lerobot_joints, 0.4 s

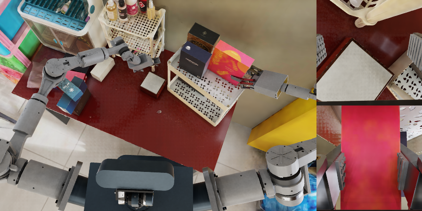R joints -36 11 -2 -101 33 -30 -136, 471 -372 335, 49 74 -46, -83 55 0, 36. L joints 5 89 8 -42 85 -42 105, 601 22 124, 33 -25 -91, 24 -91 34, 80. Camera -40 -48 1334, 33 1 -94, 4 -100 0
{"right_j1.pos": -36.5, "right_j2.pos": 10.6, "right_j3.pos": -1.5, "right_j4.pos": -101.3, "right_j5.pos": 32.8, "right_j6.pos": -29.6, "right_j7.pos": -136.2, "right_grip.pos": 45, "left_j1.pos": 5.3, "left_j2.pos": 89.0, "left_j3.pos": 7.7, "left_j4.pos": -42.4, "left_j5.pos": 85.4, "left_j6.pos": -42.0, "left_j7.pos": 104.8, "left_grip.pos": 100}

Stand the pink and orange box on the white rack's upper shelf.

{"right_j1.pos": -36.9, "right_j2.pos": 10.8, "right_j3.pos": -1.4, "right_j4.pos": -100.8, "right_j5.pos": 33.2, "right_j6.pos": -30.4, "right_j7.pos": -136.6, "right_grip.pos": 70, "left_j1.pos": 5.3, "left_j2.pos": 89.0, "left_j3.pos": 7.7, "left_j4.pos": -42.4, "left_j5.pos": 85.4, "left_j6.pos": -42.0, "left_j7.pos": 104.8, "left_grip.pos": 100}
